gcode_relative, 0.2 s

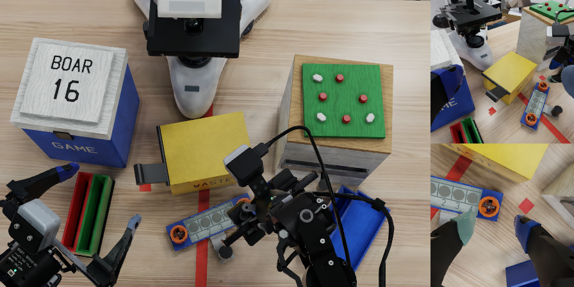R 253 -78 79, 34 24 -91, 64 -77 3, 41. L 215 121 246, 78 -60 -17, -61 -79 4, 100. Camera 58 -25 903, 33 1 -94, 4 -100 0

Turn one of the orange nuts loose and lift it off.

T1 G91 G1 X-0.2 Y2.4 Z-6.2 A-1.0 B1.7 C0.5 S40.4
